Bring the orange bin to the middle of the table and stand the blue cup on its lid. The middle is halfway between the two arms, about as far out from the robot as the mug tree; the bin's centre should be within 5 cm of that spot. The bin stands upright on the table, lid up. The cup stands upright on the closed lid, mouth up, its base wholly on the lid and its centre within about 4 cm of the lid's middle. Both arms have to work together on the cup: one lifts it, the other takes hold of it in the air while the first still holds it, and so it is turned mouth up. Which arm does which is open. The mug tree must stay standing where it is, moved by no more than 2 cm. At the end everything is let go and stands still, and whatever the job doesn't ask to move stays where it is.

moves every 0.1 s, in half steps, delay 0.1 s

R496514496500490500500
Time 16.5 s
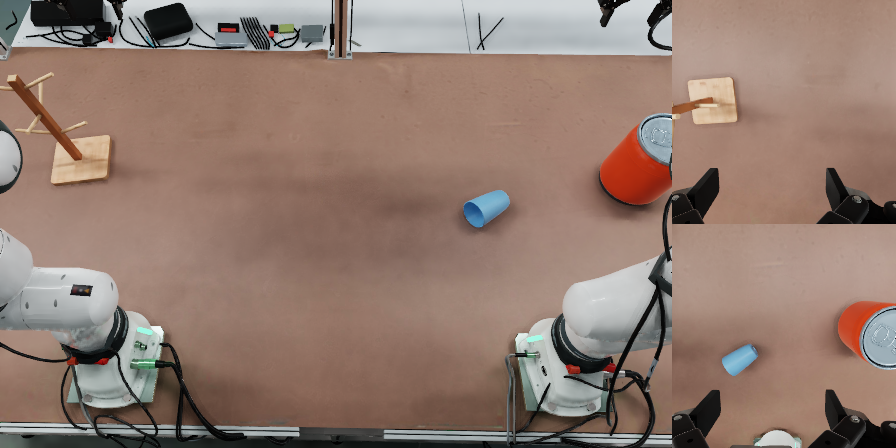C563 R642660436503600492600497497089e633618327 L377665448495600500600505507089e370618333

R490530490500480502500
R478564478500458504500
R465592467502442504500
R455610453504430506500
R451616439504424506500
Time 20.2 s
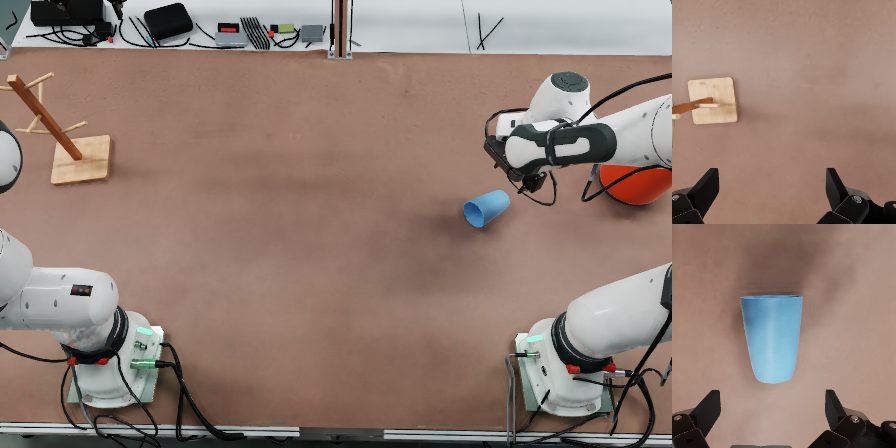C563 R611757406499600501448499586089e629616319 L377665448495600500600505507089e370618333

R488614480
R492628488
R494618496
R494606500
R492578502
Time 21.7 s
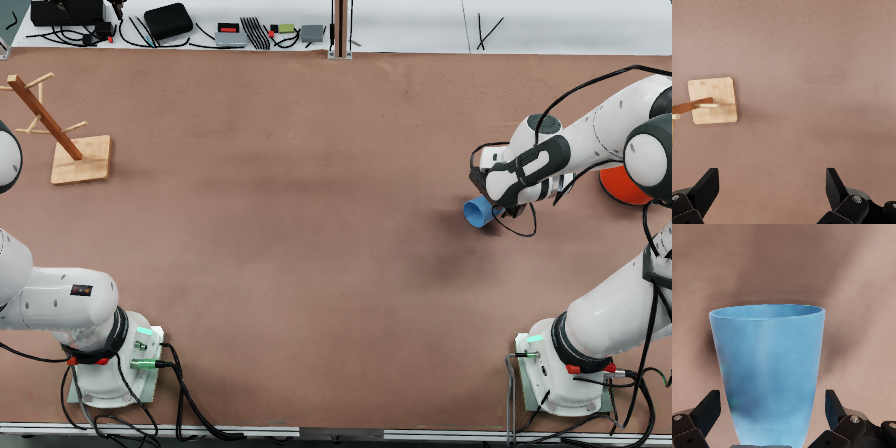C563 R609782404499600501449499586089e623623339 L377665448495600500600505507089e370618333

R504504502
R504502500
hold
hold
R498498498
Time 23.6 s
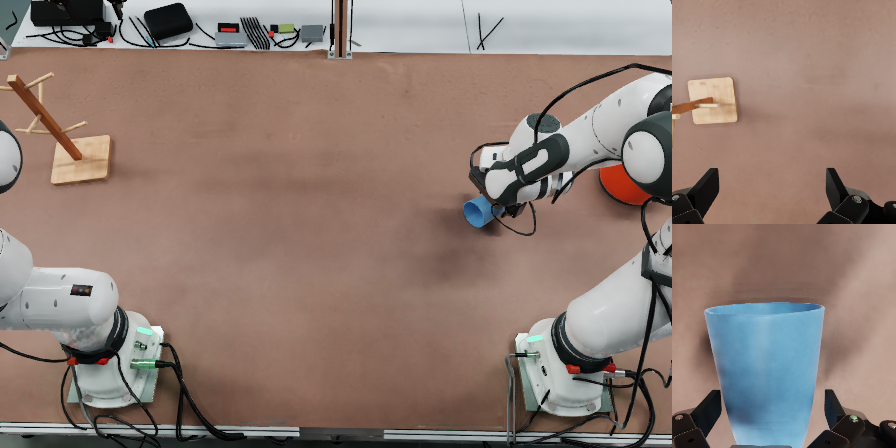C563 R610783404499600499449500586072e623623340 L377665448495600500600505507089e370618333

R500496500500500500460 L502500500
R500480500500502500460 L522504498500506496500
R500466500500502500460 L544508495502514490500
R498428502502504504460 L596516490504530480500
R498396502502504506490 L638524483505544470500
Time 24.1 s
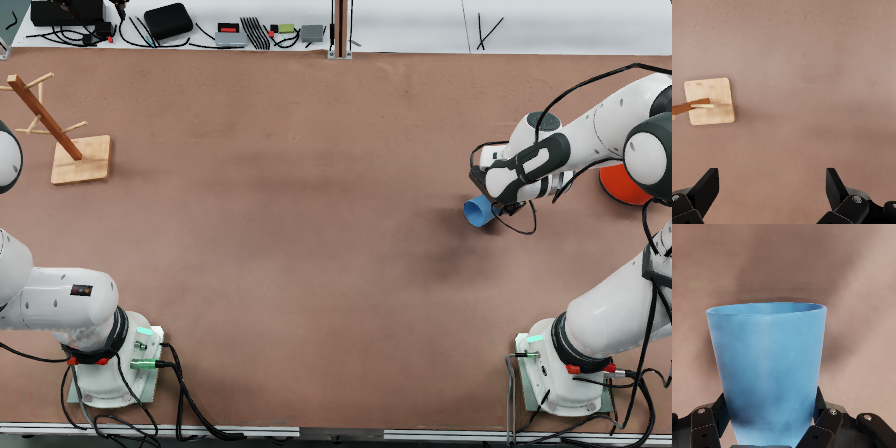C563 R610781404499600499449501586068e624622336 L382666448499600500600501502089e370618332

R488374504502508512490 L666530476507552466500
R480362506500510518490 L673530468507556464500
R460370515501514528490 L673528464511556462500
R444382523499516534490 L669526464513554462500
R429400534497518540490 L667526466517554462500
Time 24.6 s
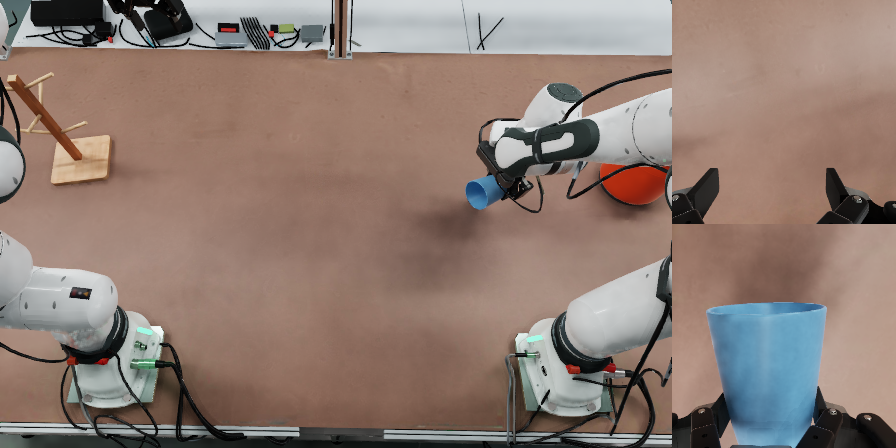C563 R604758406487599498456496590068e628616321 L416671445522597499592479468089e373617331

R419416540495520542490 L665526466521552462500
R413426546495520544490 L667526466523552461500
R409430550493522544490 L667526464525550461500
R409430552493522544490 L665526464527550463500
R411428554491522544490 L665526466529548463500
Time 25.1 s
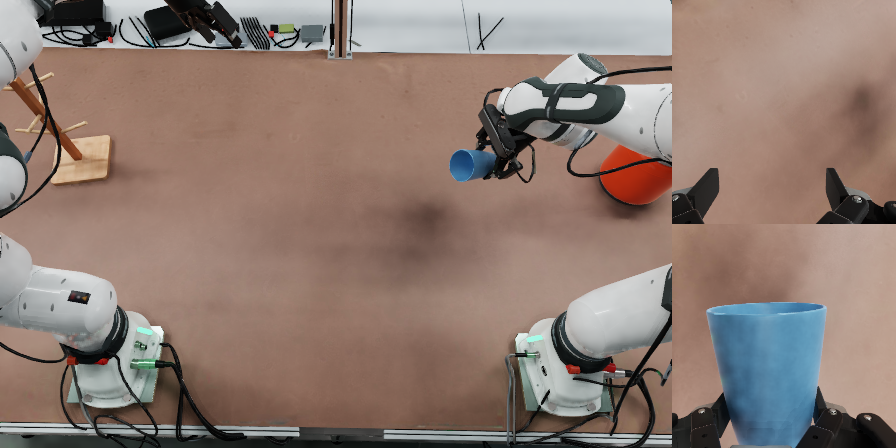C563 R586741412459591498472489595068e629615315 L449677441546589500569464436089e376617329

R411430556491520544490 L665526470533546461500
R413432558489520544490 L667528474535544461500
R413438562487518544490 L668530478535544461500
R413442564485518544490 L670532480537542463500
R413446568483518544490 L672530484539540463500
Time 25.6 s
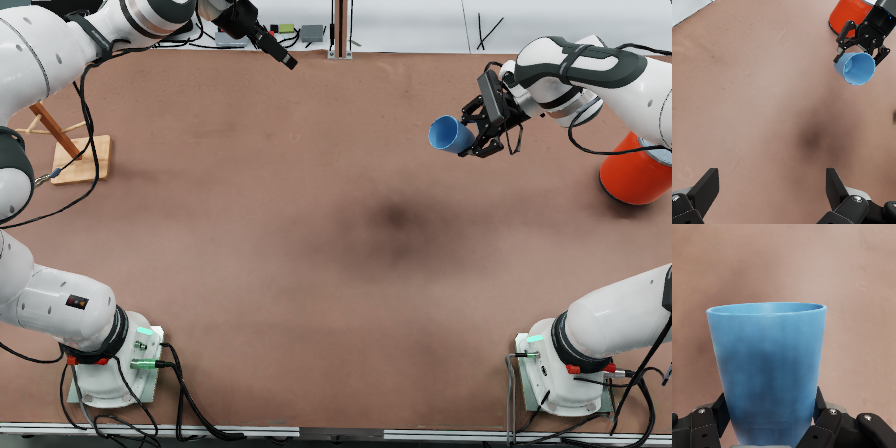C563 R568724418433574498487491599068e629616317 L481681435566575500537468413089e380618331

R413448570483518542490 L672530486541538461500
R423456566485516538490 L674528486543534461500
R433462561485516534490 L674528488545532461500
R453478553489514524490 L658520491541528465500
R469490545490512516490 L644514497537526467500
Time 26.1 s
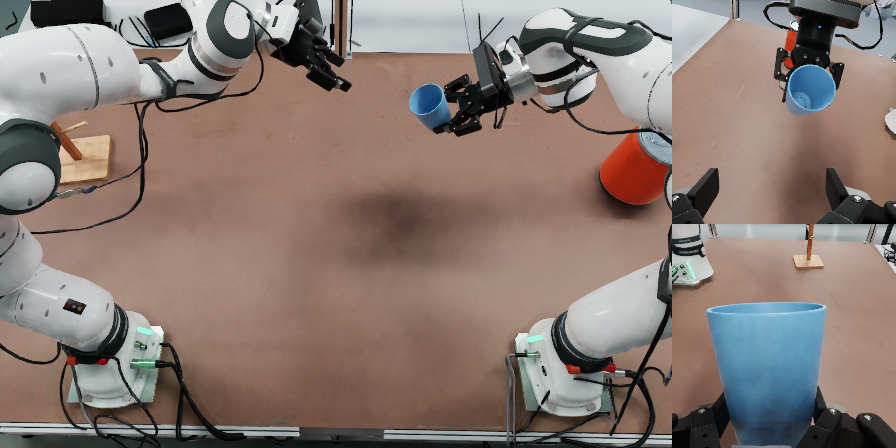C563 R553712425416555499497498600068e627617323 L513688430582557500509487401089e387622339

R485504536494508508490 L608506506527518475500
R493510528494506504490 L580498512520512480500
R499514526496506502490 L548492515512506488500
R501516526496506500490 L528488513508502492500
R503518526496508500490 L516486512506500494500
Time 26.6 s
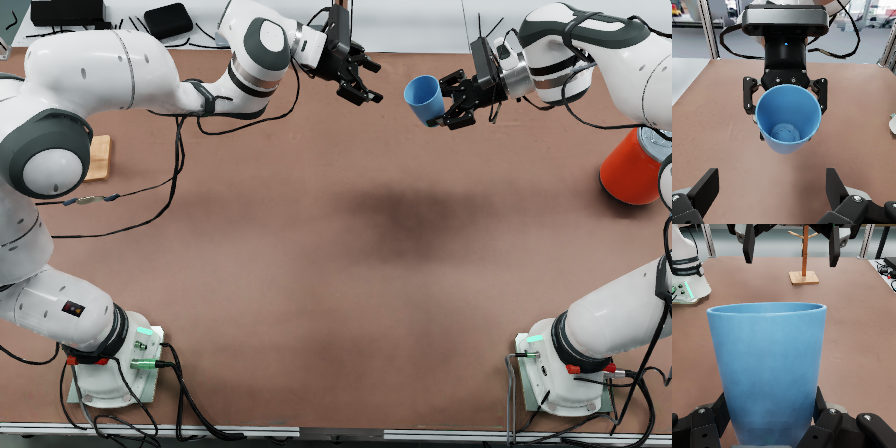C563 R551710426414552499498499600068e627618325 L527691429587549498499498400089e392627347

R503518524496506500490 L510486508504498494500
R503518524496506500490 L510488506504498496500
R502514520 L508490504
R502508514 L508492502
R500502506 L506496502
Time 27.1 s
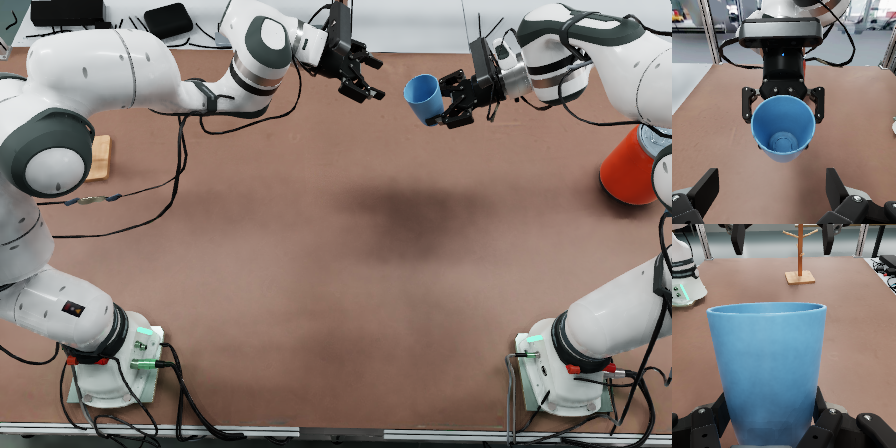C563 R551713429414551500500501600068e626618328 L528689430588548499499500400089e392628348

L504498502
R500494496
R500496494
R500496494
R500496494
R502496494
R502496494
R502496494
R502496494
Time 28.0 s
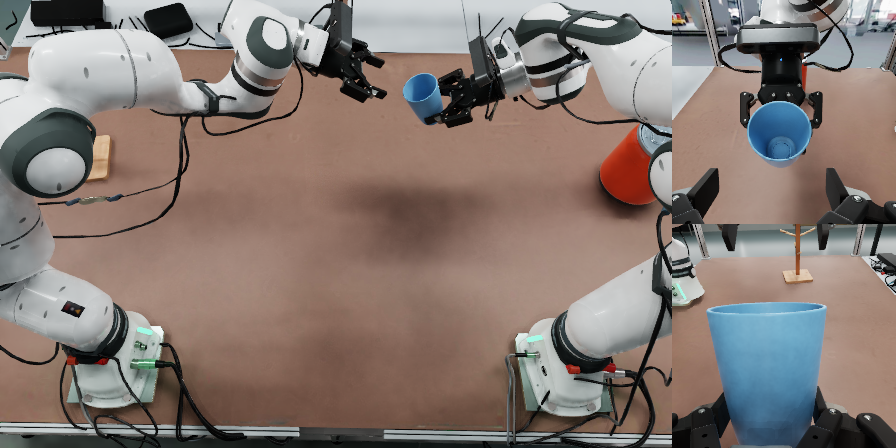C563 R551713430414551500501501600068e626619328 L528689430588547500500500400089e393628348

R502498494
R502500494
R502502494
R502504494
R502504496
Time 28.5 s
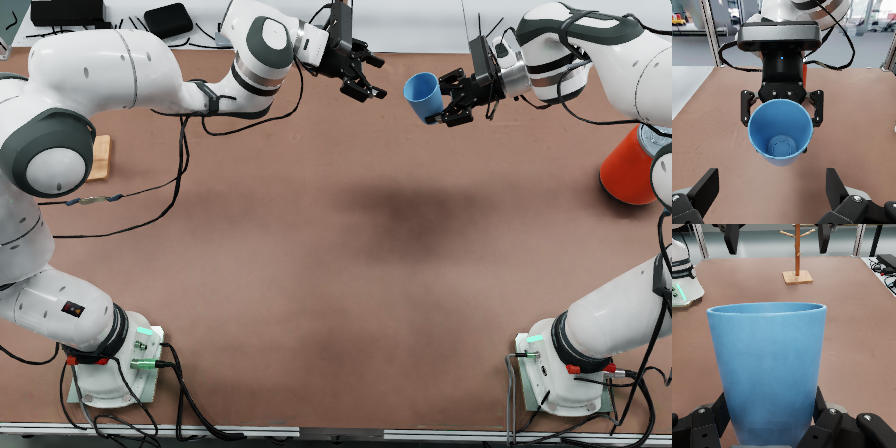C563 R551712430414551500501501600068e626618328 L528689430588547500500500400089e393628348

hold
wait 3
L512506496
L526512493
L556526493498502502500
L582540492
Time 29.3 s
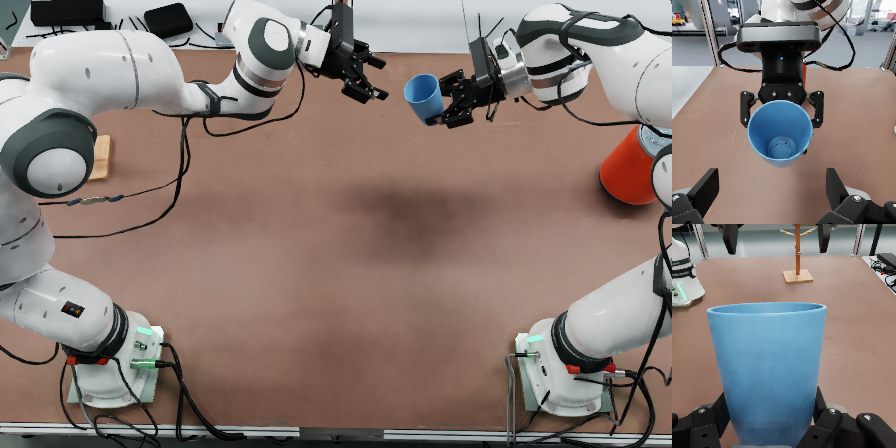C563 R551713429414551500501501600068e626618327 L531690429588547500499500400089e395630349

L600552498
L608562504
L598556510
L584548514
R496496500 L560534515
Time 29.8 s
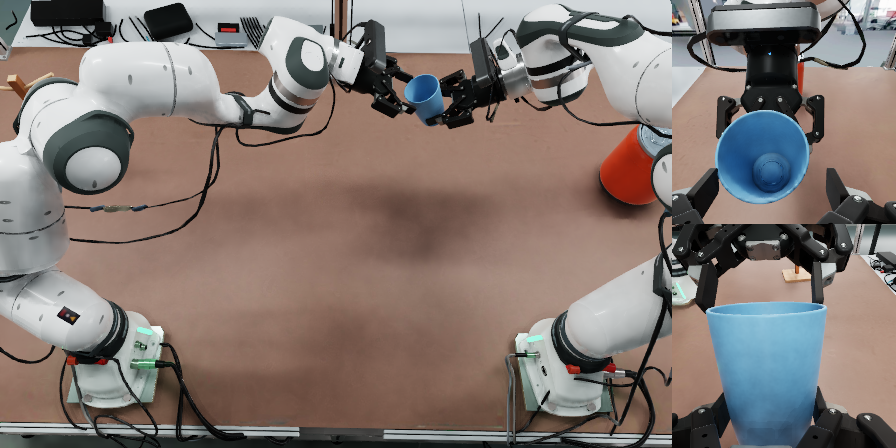C563 R551714429415552501501501600068e626618327 L548699428588547499499501400089e404638355

R496490502 L544528509
R498492504 L524514509
R500496504 L508504512
L500498510
L496498508
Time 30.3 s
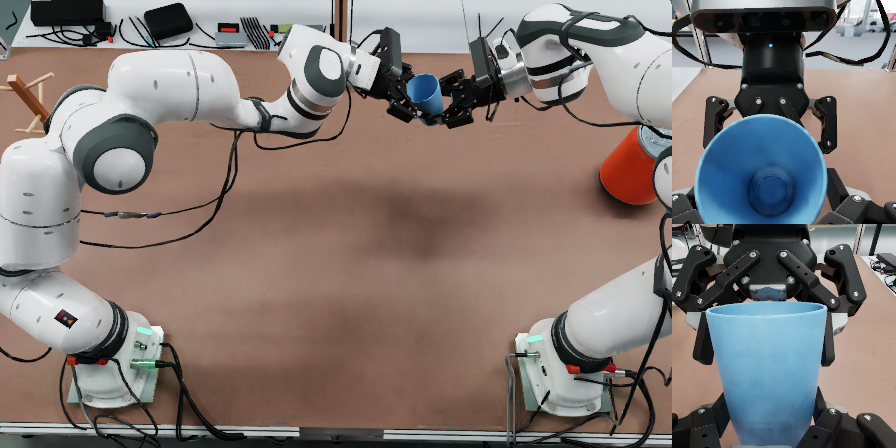C563 R551712429414552501501500600068e626618327 L554702428589546498498500400089e409643358

L496500506
L496502504498498506500
R500502504 L496502504
R502504504
R502504504
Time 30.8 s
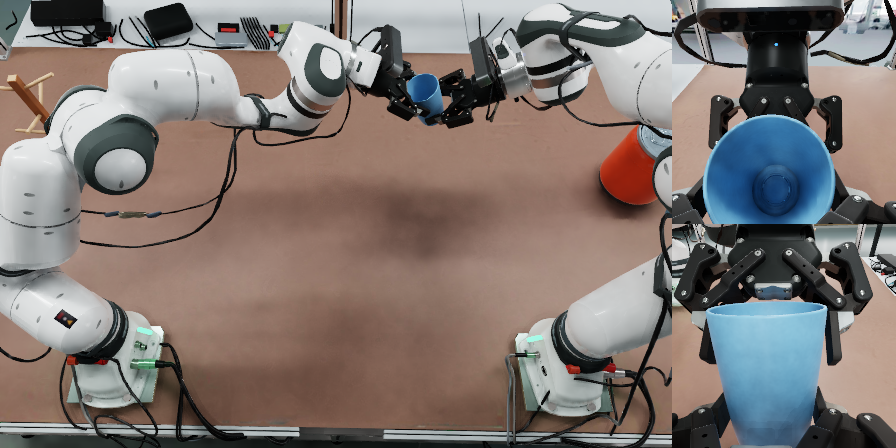C563 R551712429414551500501500600068e626618327 L553702429588548499499499400089e409643358

R502504504
R500504504
R500504504
R500504502
R500504502
hold
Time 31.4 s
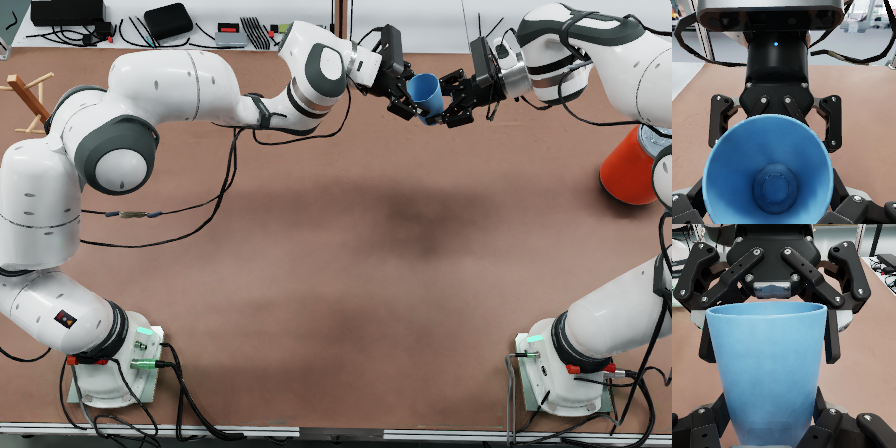C563 R551712429414551500501501600068e626618327 L553702429588548499499499400089e409644358

hold
hold
hold
hold
L498500498500500500460
L498498498500500500460
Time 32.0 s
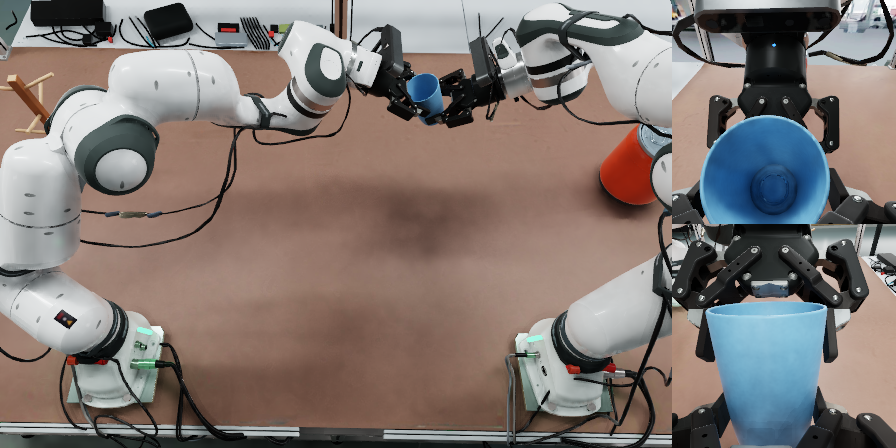C563 R551713430414551500501501600068e626618328 L553702429588548499499499400087e409644358

L498498500500500500460
L500500496500502500460
L500500496500502500460
L500500496500502500460
hold
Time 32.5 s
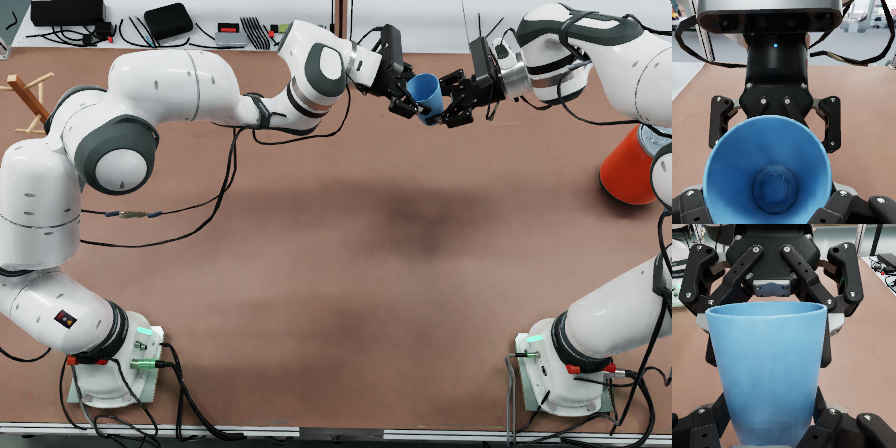C563 R551713430414551500501501600068e626618328 L553702429588548499499499400076e409643358

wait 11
R500500498502500500521
R500498498502500500521
R502498498502500500521
R502498500500500500515
R522488500 L496500514502494500490
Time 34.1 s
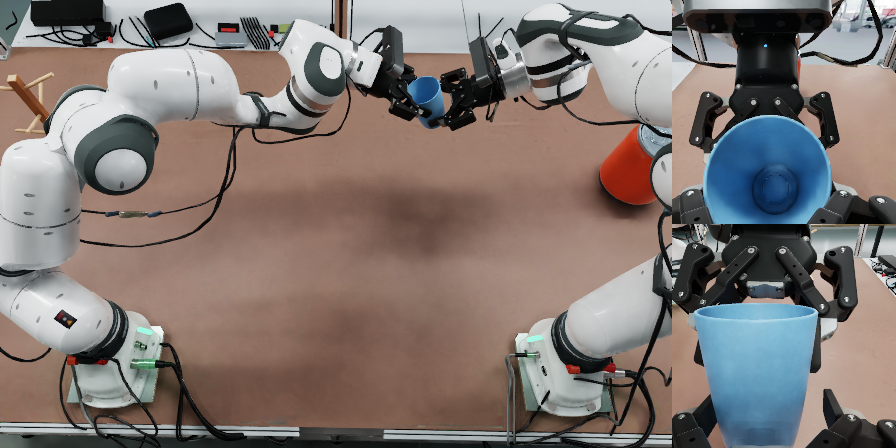C563 R551713430414551500500500600088e626618327 L554702427587548496496498400076e409643358

R540476499 L496500516502494500490
R586452498 L496500516502494500490
R630430493498502498500 L496500512
R668434488498504496500 L490502512500494502490
R684446482496506494500 L482504510500494504490
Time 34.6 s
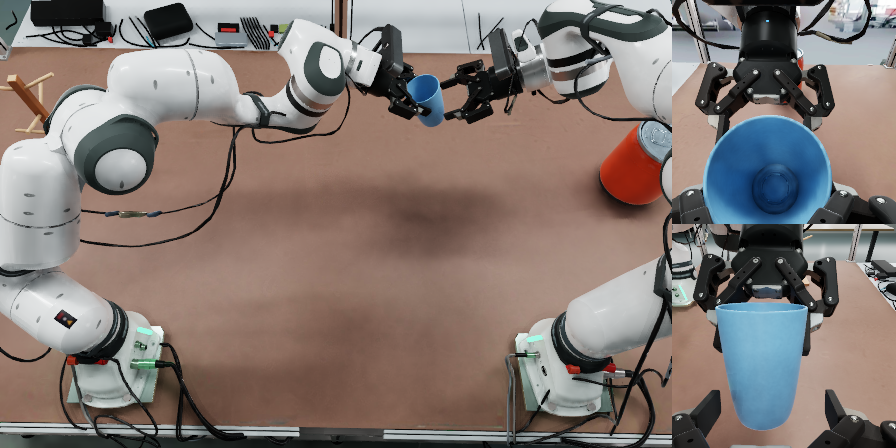C563 R566705432413550503502498600088e630617324 L553702428588548498498499400076e408643358

R687476472492508492500 L460508515498492508490
R683506466490510490500 L442510517498490514490
R679526464488512490500 L426510520496488518490
R675534464490512490500 L418508520496486520490
R675534466492512490500 L416508516494486520490
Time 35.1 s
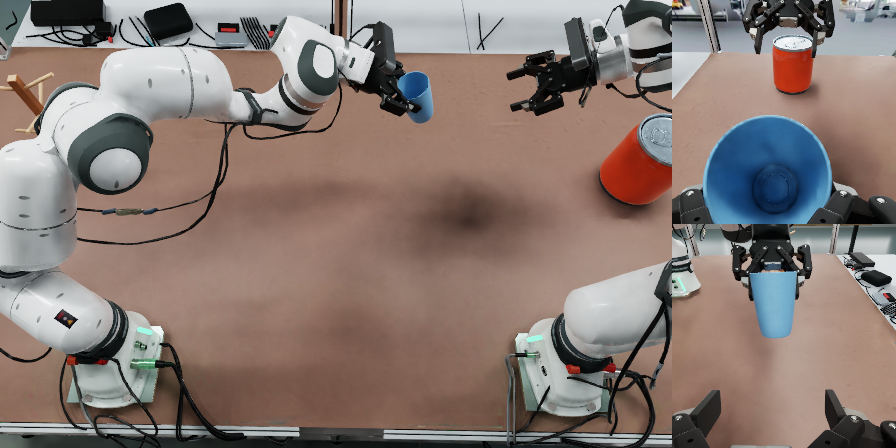C563 R602701431416553509510499599088e636616318 L545704433584554503503500400076e406640356

R675532466492510490500 L416510514494488520490
R677532468492510490500 L418512512494488522490
R679532472492510490500 L418512510492488522490
R682534480492508490500 L420512510492488520490
R684536486492508490500 L422510508492488520490
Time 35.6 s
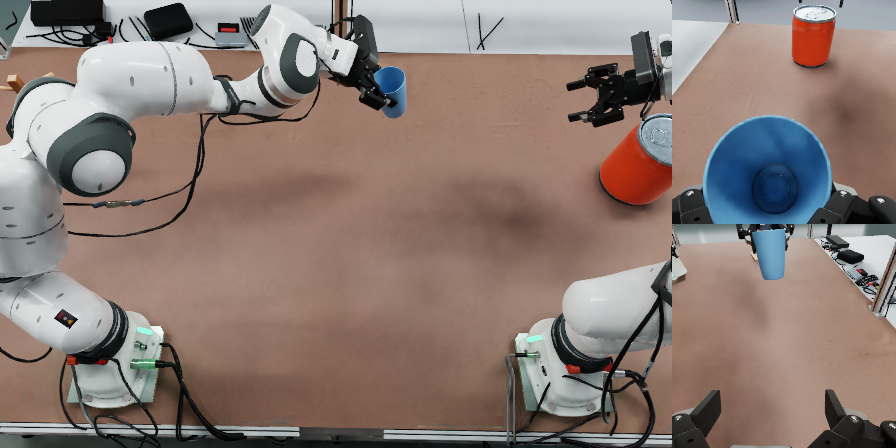C563 R636704426419556519521498598088e641616318 L531706438577564509511500401076e402634352

R686542488490508490500 L424510508492488520490
R688546490488506490500 L424510508492488520490
R688546490488506490500 L426510508492488520490
R690546490486506490500 L426510508494488520490
R692546490486506488500 L428508506494488520490
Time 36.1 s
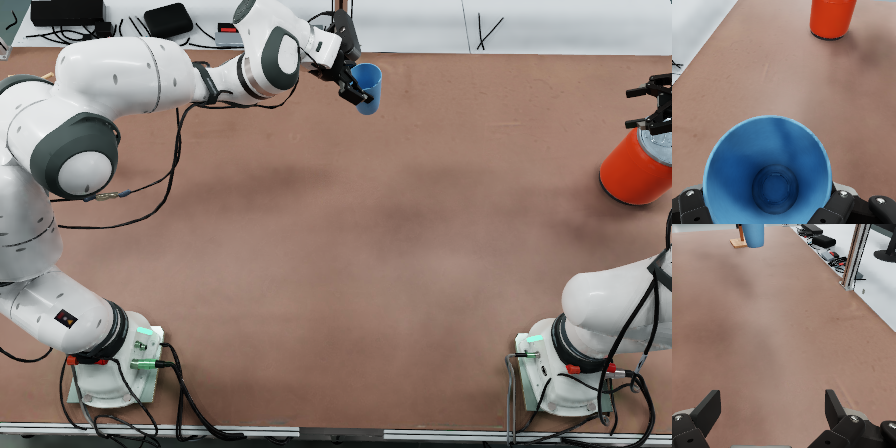C563 R670707424423558527531497595088e648620326 L516708443568573513519500402076e398631349

R692546488486506488500 L430508506494488518490
R692548484486506490500 L436506503494490516490
R690548478486506490500 L444506503494490516490
R687550466488508492500 L460504499494492512490
R683552458488508494500 L474502495494494510490
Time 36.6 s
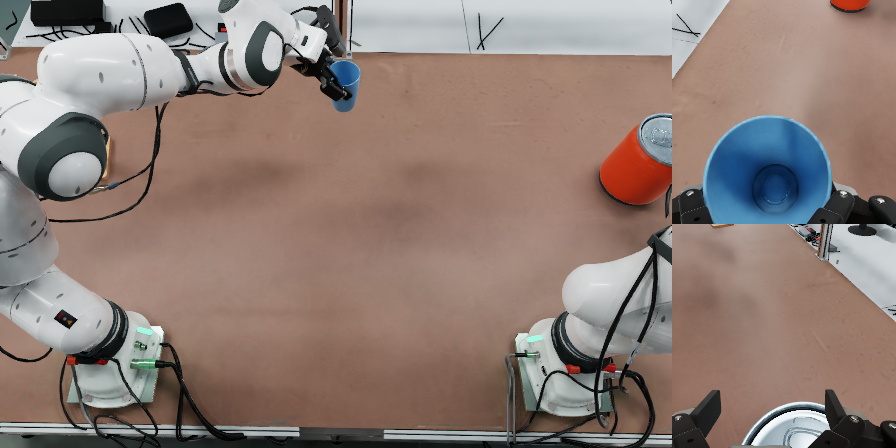C563 R705713420429563532539497592088e660628338 L504709446559579516525501403076e395628346

R679552448490510496500 L488500490496496506490
R675552444492510496500 L496500488
R671560442492510496500 L500500488
R667566442492510498500 L502498488
R629604459492508498500 L502498490
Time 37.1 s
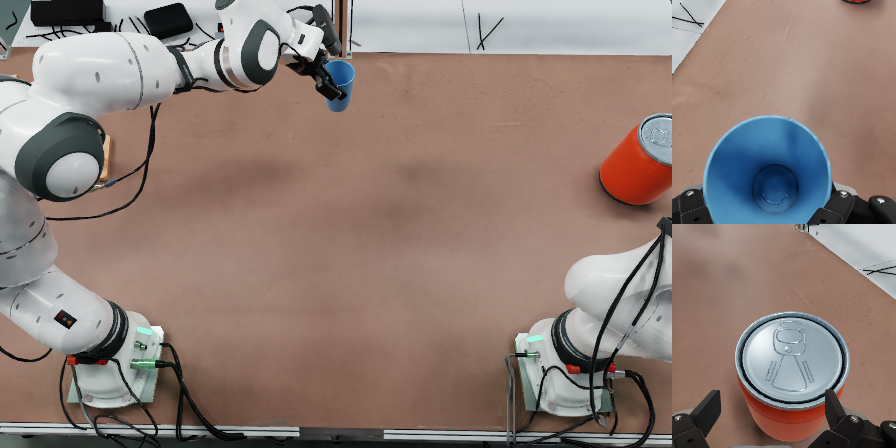C563 R737720408435566537547497588088e676640343 L503710446558580516526501403076e395627346

R594642476492506500500 L502496490
R540678501492502500500 L500498492
R506698520494500500500
R485702528494500500500
R475700527
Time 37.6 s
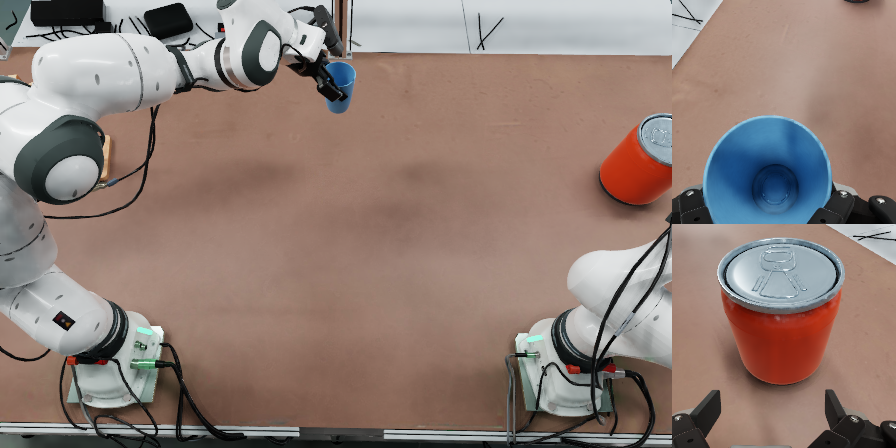C563 R748749405437567539550498586088e687654347 L503709445557581515526500404076e395627345

R474676517
R478656510496502498500
R484612506
R490578504
R494542502
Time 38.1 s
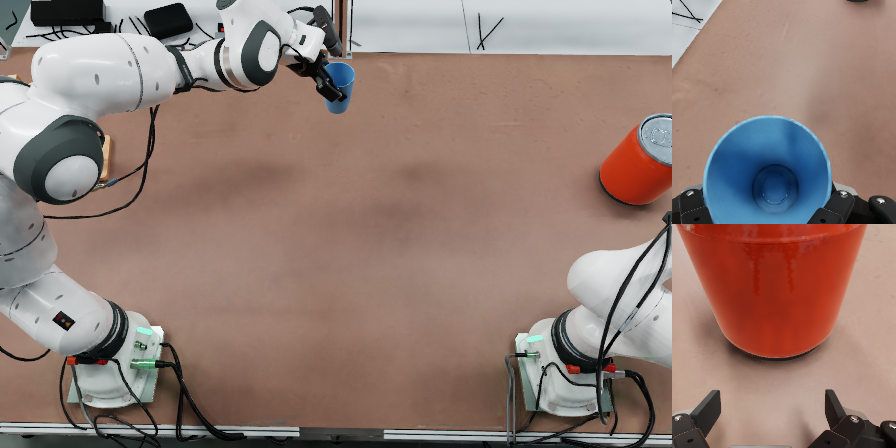C563 R744776408437567538551498586088e690665352 L502710445557581515527500404076e395627345

R498522500
R498512500
R498510500
R498510500
R498510498
R498510498
R496510498
R496510498
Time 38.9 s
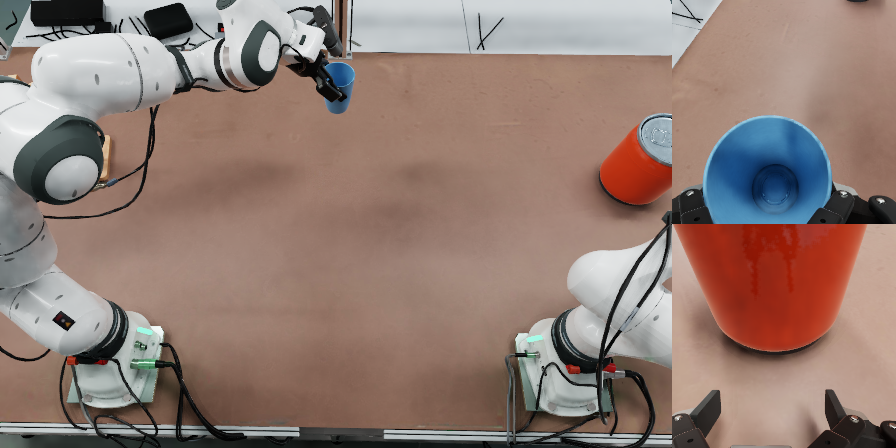C563 R744778408437568539551498586088e691667352 L502710445557581515527500404076e395627345

R496508500
R496506500
hold
hold
hold
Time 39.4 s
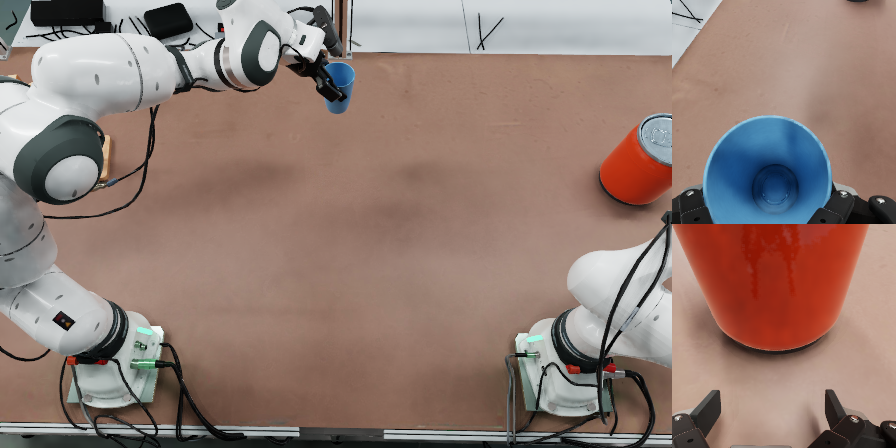C563 R743779408437568538551499586088e691667353 L502710445557581515527500404076e395627345

hold
hold
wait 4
R490498508498502502500
R478498514
R462498523
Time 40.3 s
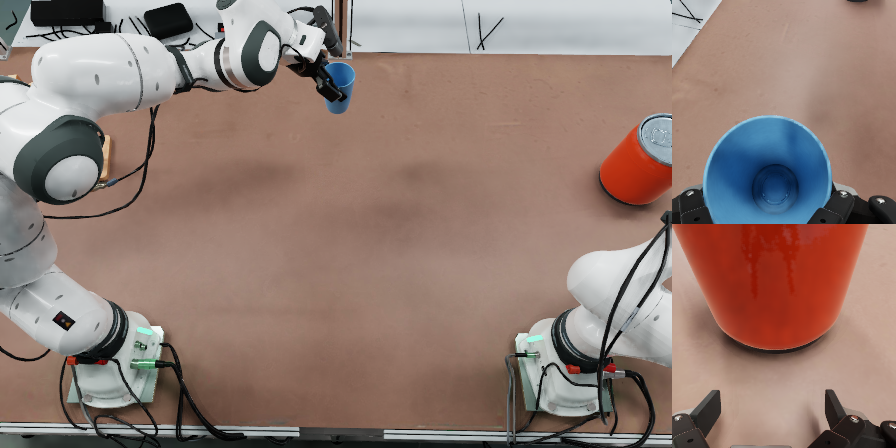C563 R743779408437568538551499586088e690667354 L503710445557581515526500404076e395627345

R447498529
R443494529498504502500
R441488529
R445482527
R449480525
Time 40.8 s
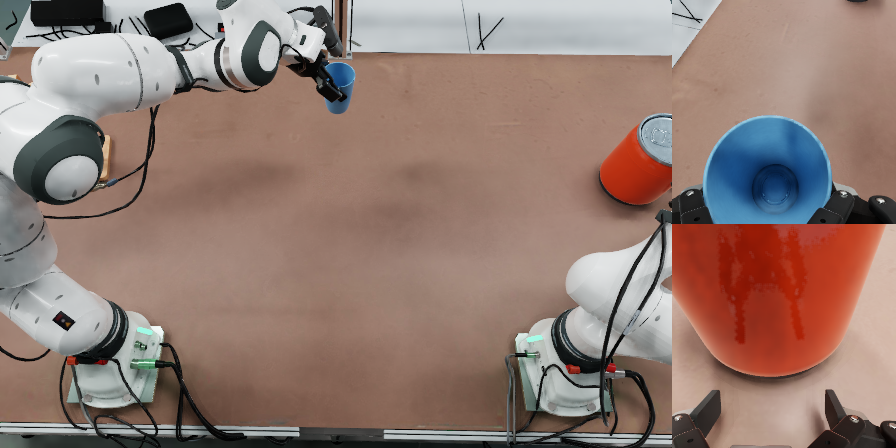C563 R734781414437568537551501586088e686664357 L503710445557581515526500404076e395627345

R445480527502500500500
R441482531e478456492
R427484542502496500500e474456495
R415484550502494500500
R401484554500490500500
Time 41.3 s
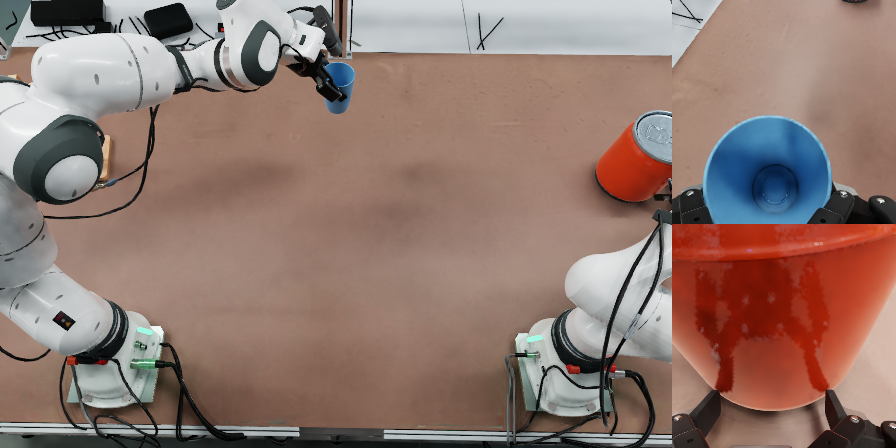C563 R724781420436567537551500586088e681660359 L503710445557581515527500404076e395627345

R391484554498488500500
R399486546498488500500
R399486544498488500500
R399486542500488500500
R407484538500490500500
